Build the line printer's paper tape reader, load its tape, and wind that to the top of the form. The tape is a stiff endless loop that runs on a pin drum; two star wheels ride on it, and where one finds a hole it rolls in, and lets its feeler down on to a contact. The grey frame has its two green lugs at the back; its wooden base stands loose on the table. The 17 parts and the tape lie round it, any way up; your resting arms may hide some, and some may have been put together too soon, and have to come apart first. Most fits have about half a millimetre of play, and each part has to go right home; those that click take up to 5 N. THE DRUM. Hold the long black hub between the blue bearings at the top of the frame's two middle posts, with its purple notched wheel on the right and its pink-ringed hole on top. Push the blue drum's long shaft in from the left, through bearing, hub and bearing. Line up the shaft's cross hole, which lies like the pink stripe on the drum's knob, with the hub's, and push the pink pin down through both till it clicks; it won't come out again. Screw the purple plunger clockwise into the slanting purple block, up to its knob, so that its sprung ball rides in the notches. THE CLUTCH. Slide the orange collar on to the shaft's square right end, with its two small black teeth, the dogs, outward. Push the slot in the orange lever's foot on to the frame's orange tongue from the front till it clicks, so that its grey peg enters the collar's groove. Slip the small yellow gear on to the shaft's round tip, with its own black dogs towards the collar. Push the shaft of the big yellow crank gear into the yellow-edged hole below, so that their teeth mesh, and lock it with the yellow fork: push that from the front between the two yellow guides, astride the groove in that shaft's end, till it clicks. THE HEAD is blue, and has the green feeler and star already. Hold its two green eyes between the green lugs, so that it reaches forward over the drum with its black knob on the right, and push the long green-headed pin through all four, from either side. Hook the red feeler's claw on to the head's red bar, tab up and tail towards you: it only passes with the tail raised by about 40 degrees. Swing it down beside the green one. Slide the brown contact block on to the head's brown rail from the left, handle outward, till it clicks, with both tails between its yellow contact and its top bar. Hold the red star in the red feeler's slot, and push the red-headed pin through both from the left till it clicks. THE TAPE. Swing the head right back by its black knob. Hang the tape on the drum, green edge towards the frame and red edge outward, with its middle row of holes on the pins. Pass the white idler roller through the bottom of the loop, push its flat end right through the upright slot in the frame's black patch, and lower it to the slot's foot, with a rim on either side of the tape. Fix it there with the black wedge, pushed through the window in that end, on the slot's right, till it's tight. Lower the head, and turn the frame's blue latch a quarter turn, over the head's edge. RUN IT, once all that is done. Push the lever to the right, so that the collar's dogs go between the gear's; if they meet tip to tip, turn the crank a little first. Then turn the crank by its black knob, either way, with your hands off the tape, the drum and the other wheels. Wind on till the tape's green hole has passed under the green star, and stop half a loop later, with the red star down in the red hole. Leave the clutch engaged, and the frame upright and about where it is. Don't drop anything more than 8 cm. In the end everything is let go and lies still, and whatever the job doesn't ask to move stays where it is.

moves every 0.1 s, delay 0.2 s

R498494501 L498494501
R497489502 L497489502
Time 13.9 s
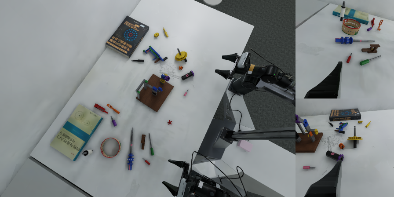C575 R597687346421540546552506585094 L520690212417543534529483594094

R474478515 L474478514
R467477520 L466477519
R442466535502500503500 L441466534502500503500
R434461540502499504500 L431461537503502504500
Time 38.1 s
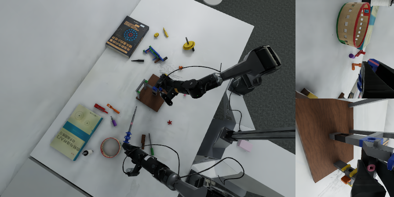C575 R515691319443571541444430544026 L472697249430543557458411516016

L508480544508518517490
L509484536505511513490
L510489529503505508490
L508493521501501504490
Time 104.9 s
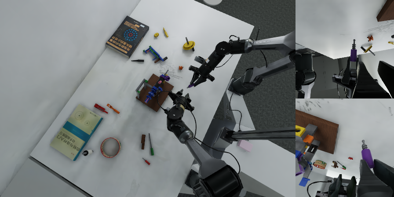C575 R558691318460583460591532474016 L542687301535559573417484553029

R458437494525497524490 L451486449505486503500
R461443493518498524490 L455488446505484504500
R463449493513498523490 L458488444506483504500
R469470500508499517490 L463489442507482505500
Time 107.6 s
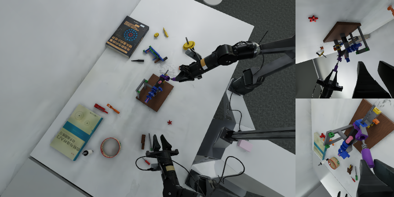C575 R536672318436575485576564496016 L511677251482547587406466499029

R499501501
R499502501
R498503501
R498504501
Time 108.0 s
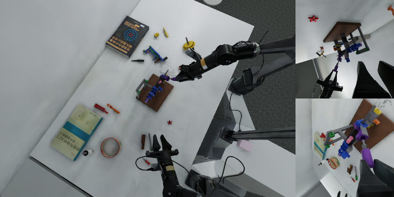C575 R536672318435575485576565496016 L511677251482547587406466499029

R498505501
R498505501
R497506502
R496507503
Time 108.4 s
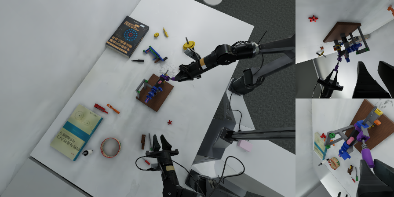C575 R535673318435575484576565496016 L511677251482547587406466499029

R496508503500500500490
R495508504
R497506502
R498506502
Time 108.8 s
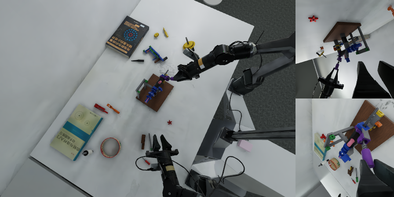C575 R533674319435574484576565496016 L511677251482547587406466499029

R498505502
R498506502
R497506502
R497506503
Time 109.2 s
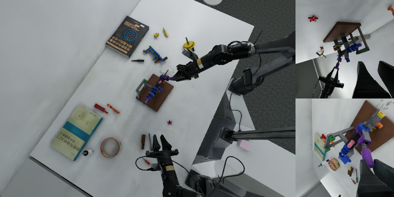C575 R533675319435574484576565496016 L511677251482547587406466499029

R497506503
R498505503
R500500500
hold
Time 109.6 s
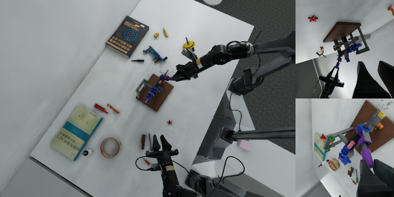C575 R532675320435574484576565496016 L511677251482547587406466499029

hold
hold
hold
hold
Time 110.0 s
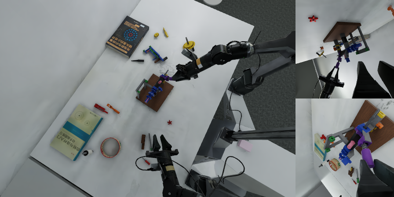C575 R532675320435574484576565495016 L511677251482547587406466499029

hold
hold
R500500500499500500515
R500500500499500500515
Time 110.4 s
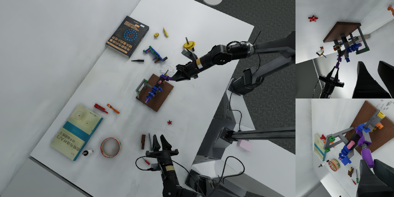C575 R532675320435574484576565496016 L511677251482547587406466499029

R500500500500500500511
hold
hold
hold
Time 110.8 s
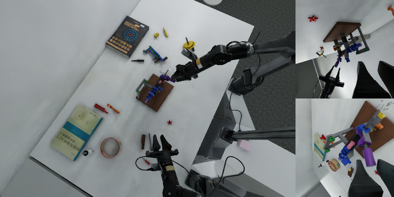C575 R532676320435574484576565496030 L511677251482547587406466499029

R503497500
R506495501
R511490502
R516485503
R520482503
R521482503
R522483503503497499500
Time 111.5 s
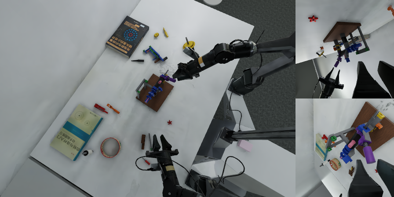C575 R535672321434574484575566495030 L511677251482547587406466499029

R522483503505495499500
R519489500511488498500
R517494498517482498500
R514501496524476498500
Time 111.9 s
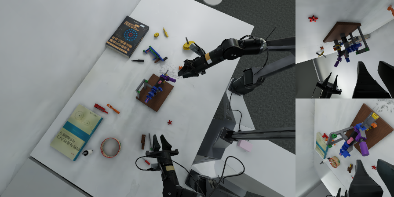C575 R541667321436575484576565504030 L511677251482547587406466499029

R513504496528471498500
R512506495530468498500
R511506495532466498500
R510507495532465497500
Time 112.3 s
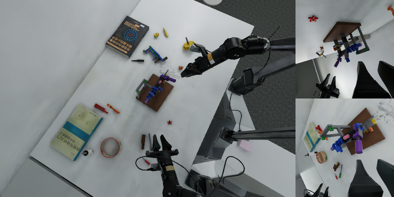C575 R543668320441580488569557544030 L511677251482547587406466499029

R509508496532464497500
R508510497532464496500
R507511497532464496500
R506510498532465495500
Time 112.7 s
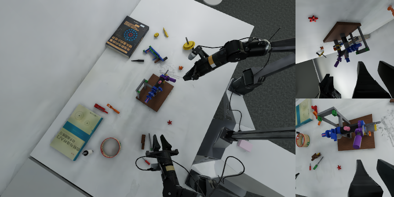C575 R545669319445583493549538578030 L511677251482547587406466499029

R505509499531465495500
R505508500531465495500
R505507500531464495500
R504506500531464494500
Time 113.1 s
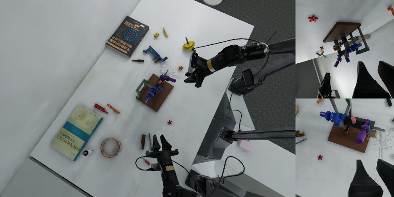C575 R546672318450587502509503599030 L511677251482547587406466499029

R503506500531464494500
R503505500531465493500
R502504501531465493500
R501502501531465493500
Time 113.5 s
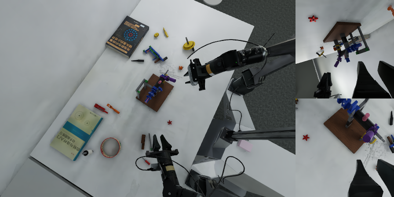C575 R546673317452587509475476594030 L511677251482547587406466499029

R501502501531465493500
R500501501531466493500
R499500501532466492500
R498498502532466492500
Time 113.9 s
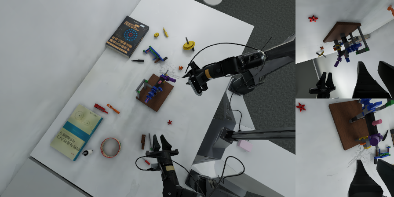C575 R546674316451585519437450560030 L511677251482547587406466499029

R498497502532467492500
R497497501532467491500
R497496501533467491500
R496495500533468491500
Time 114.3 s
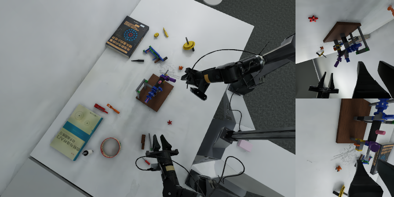C575 R544673316449581528418444513030 L511677251482547587406466499029

R495494500534468491500
R493494500532471491500
R493495501531473492500
R492498502527478493500
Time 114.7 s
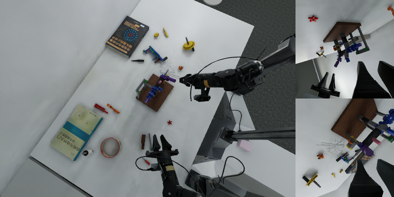C575 R542671315444576534417452470030 L511677251482547587406466499029

R491501504524481494500
R491506507516488495500
R491509508510493497500
R495508506505497498500
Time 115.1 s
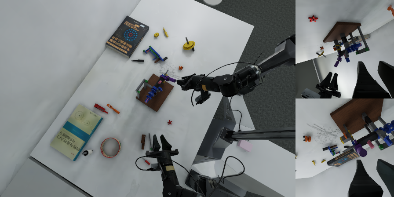C575 R538672315441570539425469442030 L511677251482547587406466499029

R498505505503499499500
R501503504
R502503504
R502503504
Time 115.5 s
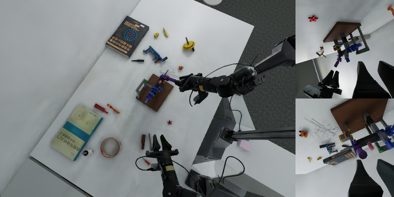C575 R537673316440570539426470440030 L511677251482547587406466499029

R502503504
R501502503
R501501503
R501501502
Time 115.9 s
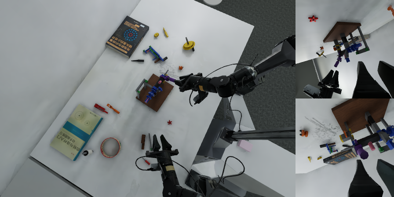C575 R537673316440570540426472439030 L511677251482547587406466499029

hold
hold
hold
hold
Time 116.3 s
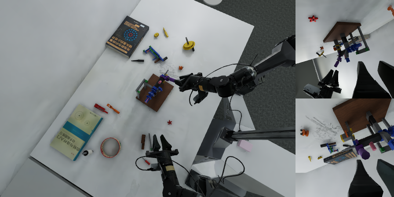C575 R537673317441570540426472439030 L511677251482547587406466499029

R500500500497503502512
R500500500495506504512
R500500500490512507507
R499500500486516509500
R499499500483519511500
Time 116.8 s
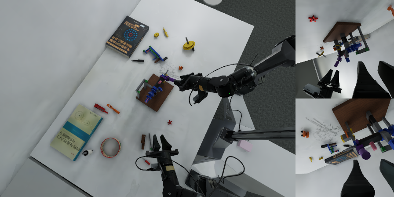C575 R537674317441569541423466447041 L511677251482547587406466499029

R499499500481521512500
R498499499480523513500
R498499499479523514500
R498499498478523514500
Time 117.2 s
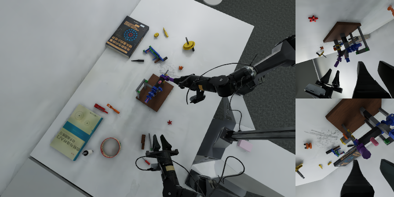C575 R537674317442569542419448473042 L511677251482547587406466499029

R498499498478523514500
R498499498478523514500
R498499498478523514500
R498499498479523514500
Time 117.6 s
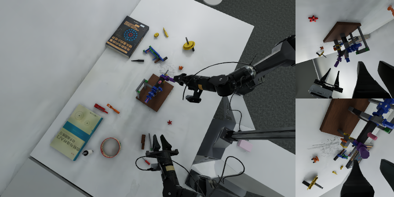C575 R536674318442569543425434505042 L511677251482547587406466499029

R498500498479523514500
R498499498481520512500
R498500498483517510500
R499499498487512508500
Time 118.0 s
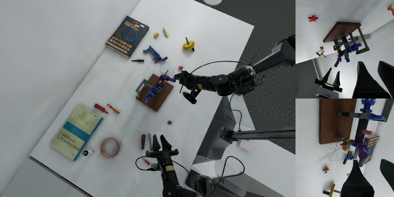C575 R536673318442570543440428535042 L511677251482547587406466499029

R499499497490510507500
R495505499493506504500
R491509502495503503500
R487513505
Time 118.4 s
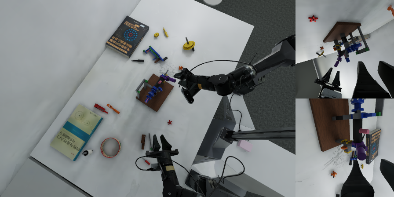C575 R535674318443570543448429547042 L511677251482547587406466499029

R486514506
R488512505
R490509503
R493504500
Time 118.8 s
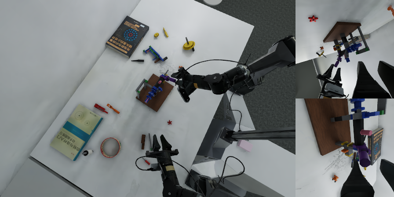C575 R532679321443570542449429549042 L511677251482547587406466499029

R496501499
R497499498
R498499498
R498499498
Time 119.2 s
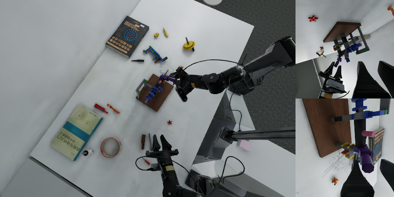C575 R531680321442570542449429549042 L511677251482547587406466499029

R498499498
R498499498
hold
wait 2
R499499500500500500464
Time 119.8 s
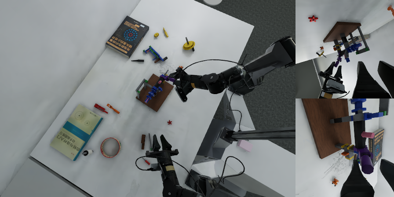C575 R530680321442570541449429549042 L511677251482547587406466499029

R499499500500500500464
R500499500500500500478
R500499500500500500491
R500499500500500500491
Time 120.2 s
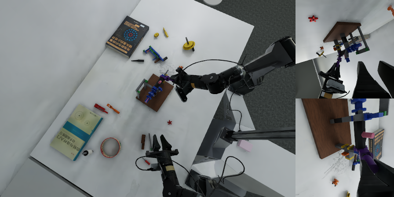C575 R530680321442570541449429549016 L511677251482547587406466499029

R500499500500500500491
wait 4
R499499500493508505490
R499499500486517510490
R498500500474531518490
R498500501465540523490
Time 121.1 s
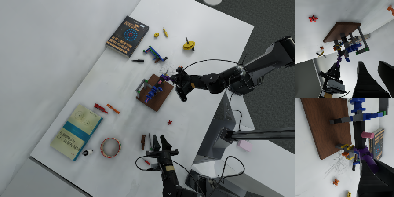C575 R530680321442570541460431561016 L511677251482547587406466499029

R498500501460546527490
R498501501459548528490
R498501501458548529490
R498501502459548529490
